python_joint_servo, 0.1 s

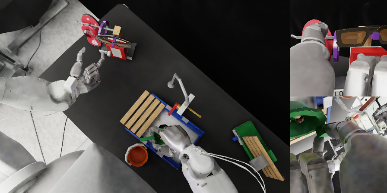R joints 90 -38 -35 98 -90 -16 18, 296 20 119, -39 44 -81, -67 -74 -8, 12, tips -38 -89 191, -36 -107 191, -19 -80 96, 0 -82 92, 20 -87 81. L joints 15 -84 27 110 82 41 19, 378 413 196, 84 31 44, 54 -56 -63, 68, tips -52 63 200, -51 142 200, -17 78 100, 1 80 93, 21 83 84. Camera 261 25 998, 15 14 -98, 68 -73 0
right.servo_j([1.568, -0.669, -0.607, 1.705, -1.577, -0.280, 0.309])
right.gripper.move(0.012)
right.move_thumb(-0.038, -0.089, 0.191)
right.move_index(-0.036, -0.107, 0.191)
right.move_middle(-0.019, -0.080, 0.096)
right.move_ring(0.000, -0.082, 0.092)
right.move_little(0.020, -0.087, 0.081)
left.servo_j([0.257, -1.461, 0.466, 1.916, 1.428, 0.707, 0.330])
left.gripper.move(0.068)
left.move_thumb(-0.052, 0.063, 0.200)
left.move_index(-0.051, 0.142, 0.200)
left.move_middle(-0.017, 0.078, 0.100)
left.move_ring(0.001, 0.080, 0.093)
left.move_little(0.021, 0.083, 0.084)

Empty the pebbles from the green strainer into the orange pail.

right.servo_j([1.585, -0.687, -0.609, 1.755, -1.557, -0.251, 0.283])
right.gripper.move(0.000)
left.gripper.move(0.071)
